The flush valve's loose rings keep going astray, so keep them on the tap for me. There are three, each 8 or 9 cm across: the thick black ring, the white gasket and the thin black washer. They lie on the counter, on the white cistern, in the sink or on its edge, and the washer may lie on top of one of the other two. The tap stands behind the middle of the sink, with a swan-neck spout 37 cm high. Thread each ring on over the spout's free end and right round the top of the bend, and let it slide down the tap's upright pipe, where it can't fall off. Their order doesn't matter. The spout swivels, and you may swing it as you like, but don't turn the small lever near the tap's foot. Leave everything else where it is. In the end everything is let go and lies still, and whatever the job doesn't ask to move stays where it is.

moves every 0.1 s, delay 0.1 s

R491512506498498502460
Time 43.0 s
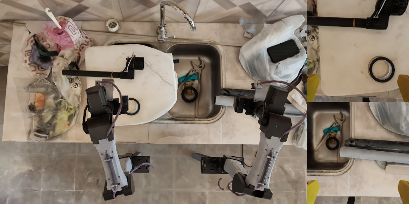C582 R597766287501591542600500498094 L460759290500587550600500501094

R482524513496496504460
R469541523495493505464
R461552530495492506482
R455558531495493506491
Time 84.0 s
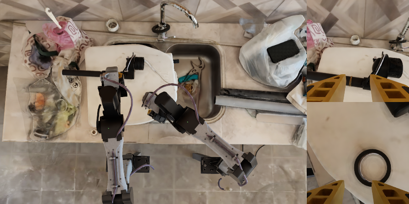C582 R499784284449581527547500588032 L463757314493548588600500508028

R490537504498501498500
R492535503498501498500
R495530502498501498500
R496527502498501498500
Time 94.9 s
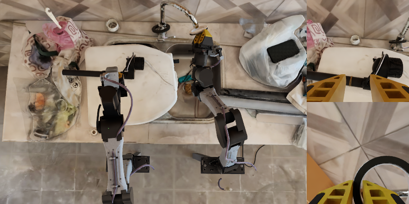C582 R554759360510466594449579534009 L463757314493548588600500508028

R490473503505497503491
R490474503504497503491
R490475502504498501491
R490476502504499499491
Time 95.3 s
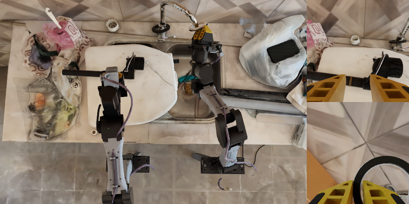C582 R553754362510465593447577535009 L463757314493548588600500508028

R490476501503500497491
R490477502502501494491
R489476501501502491491
R489473500501504488491
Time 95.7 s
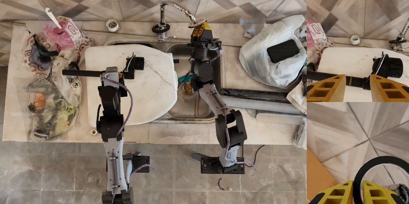C582 R552750364509464593449579535009 L463757314493548588600500508028

R485473500500504484491
R482472500499503482491
R478471501497503479491
R474470502495502477491
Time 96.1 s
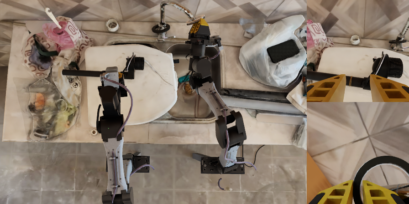C582 R548747366508469595462587532009 L463757314493548588600500508028

R470467504494502473491
R469465504493502471491
R469465506495502469491
R470469508497503467491
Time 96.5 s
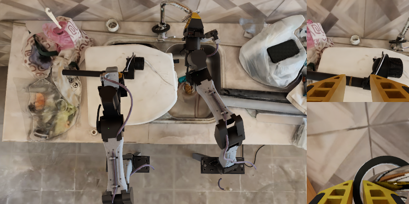C582 R541743369503480598484597521009 L463757314493548588600500508028

R469479509499503465492
R468486509500503463491
R469490508502503461491
R471491506503503460491
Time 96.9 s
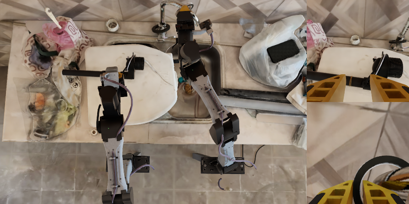C582 R531737374499485599520597515009 L463757314493548588600500508028

R473493504504502459491
R474494504505501459491
R473496503507499459491
R472498503508498459491
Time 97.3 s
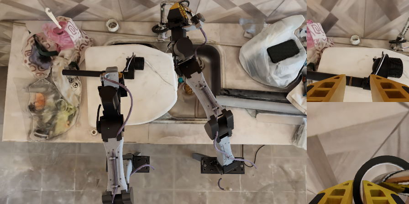C582 R525739377496486599551585514009 L463757314493548588600500508028

R471500503509496459491
R472500502510494459491
R474500502512493460491
R476500502513492461492
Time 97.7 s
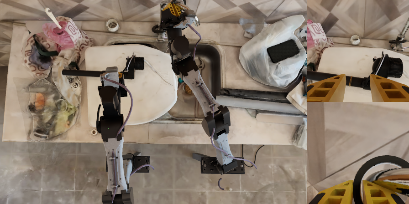C582 R518744380487485598582554519009 L463757314493548588600500508028

R477503503513490461491
R477506504513489461492
R479509505511489461491
R482512507508489461491
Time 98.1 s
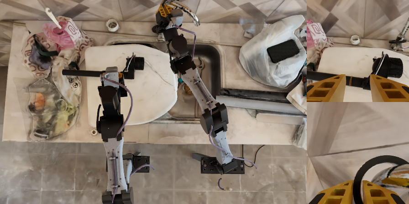C582 R510750381471486595593519531009 L463757314493548588600500508028

R485514507504490463492
R486513506503491466492
R487511504503492478492
R489509504504493488492
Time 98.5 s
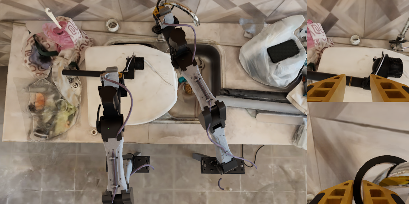C582 R505760384460503591591487540009 L463757314493548588600500508028

R493504502503495494492
R497499501503496497492
R499491499503497499492
R500487499504498500492
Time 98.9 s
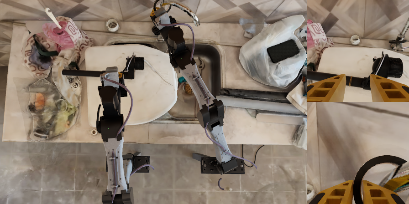C582 R503765385456507590588481544009 L463757314493548588600500508028

R501487499504499500492
R501487499504499500492
R501488499503499500492
R501489500
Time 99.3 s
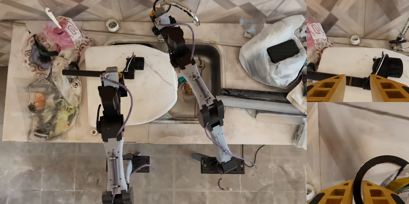C582 R503764385456506589587480545009 L463757314493548588600500508028

R502493500
hold
R500505501
R499505500
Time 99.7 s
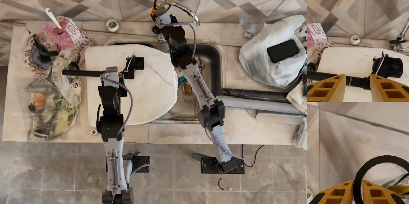C582 R503761385455503589587479544009 L463757314493548588600500508028

R499504500
R499505500
R499504500
R499504500
R499504500
R499503500
R499503500
R498503498500500500514
R496504495500499500511
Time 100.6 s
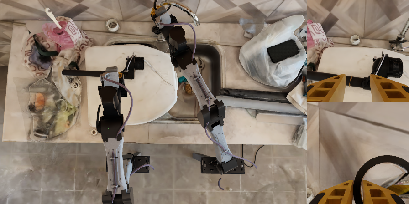C582 R503761385455503589587479545009 L463757314493548588600500508028

R497503489500499500508
R500496483
R507480467
R512460453505500503500
